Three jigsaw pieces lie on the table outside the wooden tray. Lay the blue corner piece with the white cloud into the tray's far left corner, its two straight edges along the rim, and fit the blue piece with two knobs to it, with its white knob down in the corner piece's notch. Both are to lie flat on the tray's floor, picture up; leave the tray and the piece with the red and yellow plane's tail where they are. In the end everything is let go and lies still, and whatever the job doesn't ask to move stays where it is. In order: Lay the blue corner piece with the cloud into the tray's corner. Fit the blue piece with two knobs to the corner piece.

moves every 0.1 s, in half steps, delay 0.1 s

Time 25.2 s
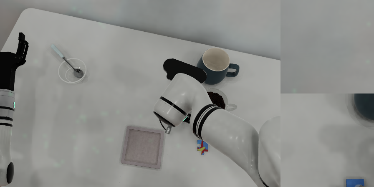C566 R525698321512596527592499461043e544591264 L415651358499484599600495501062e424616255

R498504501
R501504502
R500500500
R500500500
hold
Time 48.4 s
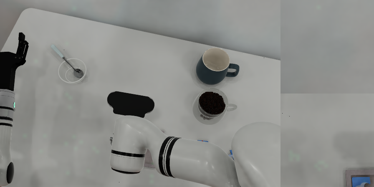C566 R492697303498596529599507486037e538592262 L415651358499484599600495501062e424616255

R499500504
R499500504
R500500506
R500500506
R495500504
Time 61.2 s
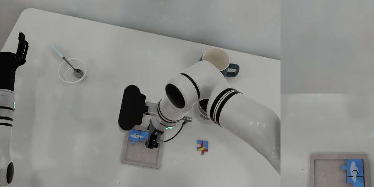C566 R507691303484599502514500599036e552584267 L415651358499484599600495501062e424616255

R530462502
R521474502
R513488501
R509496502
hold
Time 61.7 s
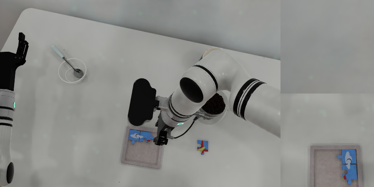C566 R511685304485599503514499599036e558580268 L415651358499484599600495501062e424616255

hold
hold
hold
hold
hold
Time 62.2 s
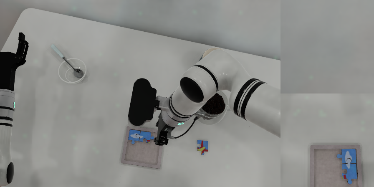C566 R511685304485599503514499599036e558580268 L415651358499484599600495501062e424616255

hold
hold
hold
hold
hold
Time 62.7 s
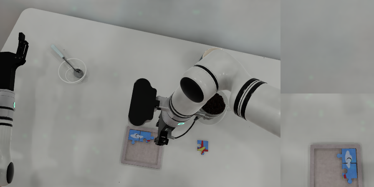C566 R511685304485599503514500599036e558579268 L415651358499484599600495501062e424616255

hold
hold
hold
hold
hold
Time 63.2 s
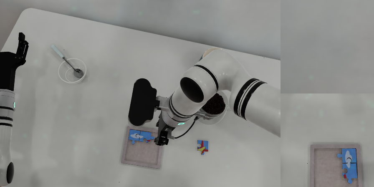C566 R511685304485599503514500599036e558579268 L415651358499484599600495501062e424616255

done
